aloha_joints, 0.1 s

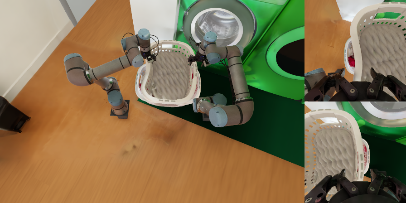R joints 99 -123 110 -79 -84 -167, 233 -220 538, 0 11 -99, -5 -99 -11, 88. L joints 23 -112 104 -83 -90 -243, 251 169 536, 0 0 -100, -5 -100 0, 87. Camera -606 59 1699, 41 4 -91, 4 -100 -3
[0.403, -1.955, 1.822, -1.440, -1.567, -4.246, 1.00, 1.727, -2.138, 1.919, -1.380, -1.470, -2.919, 1.00]

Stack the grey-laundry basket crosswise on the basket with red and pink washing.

[0.404, -1.954, 1.810, -1.430, -1.567, -4.245, 1.00, 1.727, -2.133, 1.904, -1.366, -1.473, -2.920, 1.00]
